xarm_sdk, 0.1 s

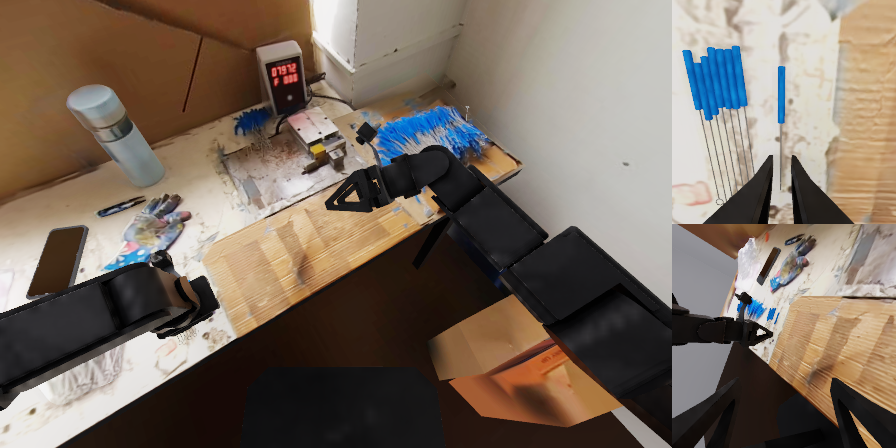R 515 20 165, -13 89 -43, 60 -28 -75, 69. L 364 290 13, 18 11 -98, 53 -85 0, 14. Base. Camera 217 25 603, 50 0 -87, 0 -100 0
right.set_servo_cartesian([514.8, 20.0, 164.9, -119.9, -29.7, 24.0])
right.set_gripper_position(588)
left.set_servo_cartesian([364.4, 289.9, 13.2, 179.9, -12.2, 32.0])
left.set_gripper_position(121)
base.move(0.0, 0.0, 0.0)

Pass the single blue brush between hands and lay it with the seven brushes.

right.set_servo_cartesian([514.8, 20.0, 164.8, -119.9, -29.7, 24.0])
right.set_gripper_position(592)
left.set_servo_cartesian([360.3, 287.8, 26.1, 180.3, -11.5, 32.3])
left.set_gripper_position(120)
